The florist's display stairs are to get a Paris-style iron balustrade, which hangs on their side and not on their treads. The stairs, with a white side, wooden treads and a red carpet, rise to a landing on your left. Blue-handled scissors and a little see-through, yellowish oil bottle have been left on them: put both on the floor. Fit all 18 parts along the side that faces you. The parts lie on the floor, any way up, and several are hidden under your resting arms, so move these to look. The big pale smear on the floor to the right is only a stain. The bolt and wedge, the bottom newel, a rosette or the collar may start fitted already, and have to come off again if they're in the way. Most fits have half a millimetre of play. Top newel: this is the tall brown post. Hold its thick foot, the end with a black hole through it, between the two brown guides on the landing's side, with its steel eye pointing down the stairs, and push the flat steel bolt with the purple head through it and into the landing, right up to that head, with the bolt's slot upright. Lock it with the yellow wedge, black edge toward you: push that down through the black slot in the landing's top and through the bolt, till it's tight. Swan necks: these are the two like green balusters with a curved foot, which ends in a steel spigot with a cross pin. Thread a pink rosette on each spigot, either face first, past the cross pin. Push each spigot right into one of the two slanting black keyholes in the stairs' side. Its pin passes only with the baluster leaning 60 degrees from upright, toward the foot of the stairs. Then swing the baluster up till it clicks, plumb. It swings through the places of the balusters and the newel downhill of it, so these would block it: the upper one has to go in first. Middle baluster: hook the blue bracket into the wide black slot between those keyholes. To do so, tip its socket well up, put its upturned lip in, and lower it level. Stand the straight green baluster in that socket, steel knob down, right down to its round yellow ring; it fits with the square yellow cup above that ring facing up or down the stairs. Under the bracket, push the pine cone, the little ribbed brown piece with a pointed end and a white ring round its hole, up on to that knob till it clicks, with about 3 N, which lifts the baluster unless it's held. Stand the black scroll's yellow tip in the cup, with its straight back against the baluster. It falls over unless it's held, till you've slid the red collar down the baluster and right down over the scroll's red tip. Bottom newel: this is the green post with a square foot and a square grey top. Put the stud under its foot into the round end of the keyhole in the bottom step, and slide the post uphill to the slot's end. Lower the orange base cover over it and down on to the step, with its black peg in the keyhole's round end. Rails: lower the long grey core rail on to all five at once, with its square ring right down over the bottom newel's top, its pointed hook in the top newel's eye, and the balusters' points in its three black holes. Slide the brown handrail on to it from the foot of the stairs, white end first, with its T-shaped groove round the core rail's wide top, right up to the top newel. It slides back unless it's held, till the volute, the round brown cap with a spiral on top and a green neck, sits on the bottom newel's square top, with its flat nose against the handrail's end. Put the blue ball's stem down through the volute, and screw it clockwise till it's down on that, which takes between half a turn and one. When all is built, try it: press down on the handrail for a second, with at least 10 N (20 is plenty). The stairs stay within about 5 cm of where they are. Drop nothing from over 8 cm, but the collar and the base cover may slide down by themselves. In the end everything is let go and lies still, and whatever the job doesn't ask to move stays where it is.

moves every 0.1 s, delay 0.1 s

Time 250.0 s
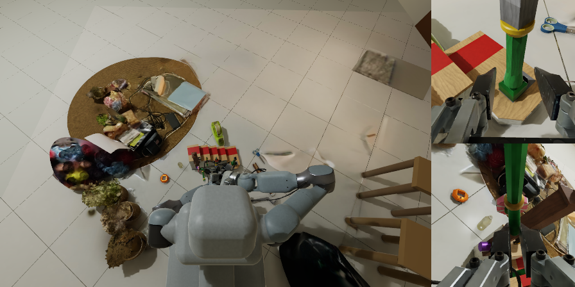C566 R480769323418544537503439579010e627699292 L537833356547550573584500446039e429765257

L500501498
L501501498
L501501498
hold
L504506505
L508510512499502500500
L508510516
L506509517
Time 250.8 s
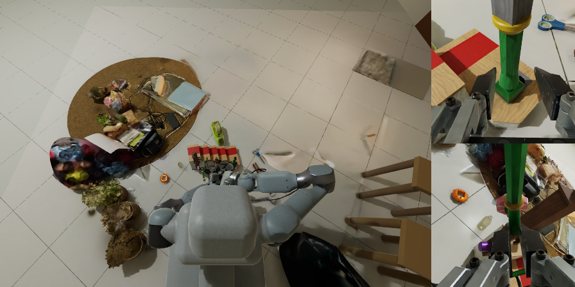C566 R480769323418544537503439579010e627699292 L539836358548550572583499444039e431765258

L505507512
L503505509
L501502506
L500500504e499498507
